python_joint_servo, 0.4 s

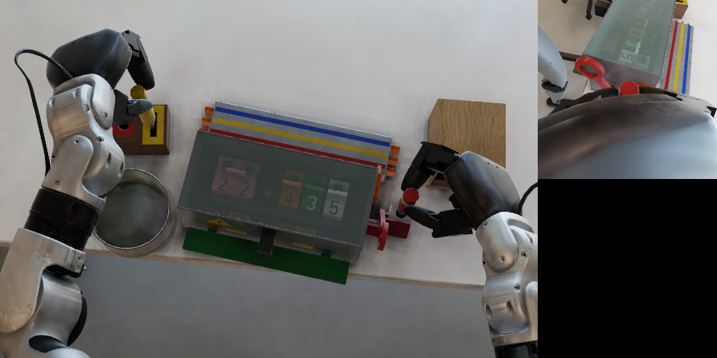R joints -14 -32 6 -1 -18 16 27, 317 -127 97, -1 80 -60, 99 10 12, 16, tips -29 71 133, -27 91 125, -56 38 53. L joints -58 42 -36 27 15 36 -29, 409 181 145, 0 -54 -84, 100 7 -5, 15, tips 28 72 126, 28 93 123, 58 42 50. Camera 44 21 1020, 30 2 -95, 5 -100 0
right.servo_j([-0.250, -0.557, 0.111, -0.026, -0.316, 0.281, 0.463])
right.gripper.move(0.016)
right.move_thumb(-0.029, 0.071, 0.133)
right.move_index(-0.027, 0.091, 0.125)
right.move_middle(-0.056, 0.038, 0.053)
left.servo_j([-1.010, 0.739, -0.636, 0.472, 0.254, 0.620, -0.498])
left.gripper.move(0.015)
left.move_thumb(0.028, 0.072, 0.126)
left.move_index(0.028, 0.093, 0.123)
left.move_middle(0.058, 0.042, 0.050)

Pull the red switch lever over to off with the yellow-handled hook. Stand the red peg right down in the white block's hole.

right.servo_j([-0.253, -0.553, 0.118, 0.004, -0.321, 0.258, 0.449])
right.gripper.move(0.000)
left.servo_j([-0.986, 0.739, -0.639, 0.432, 0.259, 0.652, -0.472])
left.gripper.move(0.000)
left.move_index(0.029, 0.094, 0.123)
